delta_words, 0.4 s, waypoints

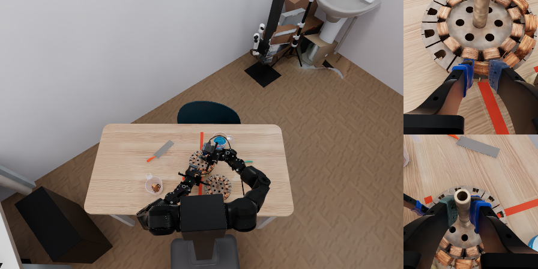R -30 1195 530, -76 58 30, 36 -1 93, 14. L -54 1273 466, 30 59 75, 93 0 -37, 18. Camera 1370, -2 88 48, 100 2 0

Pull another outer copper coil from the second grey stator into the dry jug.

R right 6 down 14 near 6 tipnear 1 tipright 3 close 14 L right 5 up 39 away 12 tipaway 6 cw 1 tipright 2 close 18
